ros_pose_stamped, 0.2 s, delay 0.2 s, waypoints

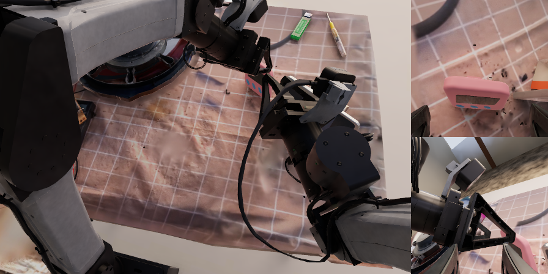R 352 -7 143, 88 47 -2, 40 -75 -52, 36. L 439 52 81, 31 -46 -83, -40 -86 32, 81. Camera 61 -3 549, 39 20 -90, 23 -97 -12
right_pose: {position: {x: 0.3519, y: -0.0075, z: 0.1432}, orientation: {x: -0.713, y: 0.021, z: -0.607, w: 0.350}}
right_gripper: {position: 0.0363}
left_pose: {position: {x: 0.4390, y: 0.0519, z: 0.0814}, orientation: {x: 0.942, y: -0.168, z: 0.203, w: 0.208}}
left_gripper: {position: 0.0815}

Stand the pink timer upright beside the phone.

right_pose: {position: {x: 0.3520, y: -0.0076, z: 0.1428}, orientation: {x: -0.711, y: 0.020, z: -0.608, w: 0.353}}
right_gripper: {position: 0.0374}
left_pose: {position: {x: 0.4376, y: 0.0593, z: 0.0868}, orientation: {x: 0.943, y: -0.170, z: 0.209, w: 0.198}}
left_gripper: {position: 0.0826}
